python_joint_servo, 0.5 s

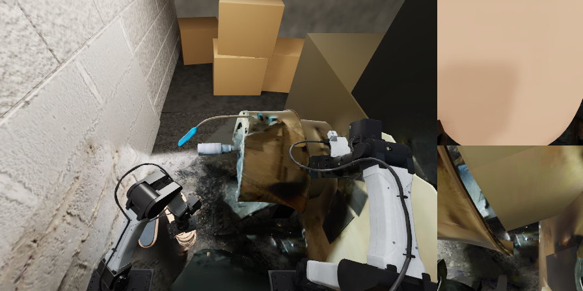R joints -13 78 97 -83 -5 -10, 276 -361 648, 44 -1 -90, -3 -100 0, 98. L joints -38 134 50 -7 0 -59, 225 137 183, -1 2 -100, 37 -93 -2, 93. Camera -81 0 1170, 66 -2 -75, 0 -100 3
right.servo_j([-0.231, 1.357, 1.688, -1.456, -0.088, -0.182])
right.gripper.move(0.098)
left.servo_j([-0.662, 2.337, 0.872, -0.127, -0.006, -1.036])
left.gripper.move(0.093)

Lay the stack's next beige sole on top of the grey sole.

left.servo_j([-0.661, 2.311, 0.863, -0.125, -0.005, -1.037])
left.gripper.move(0.052)
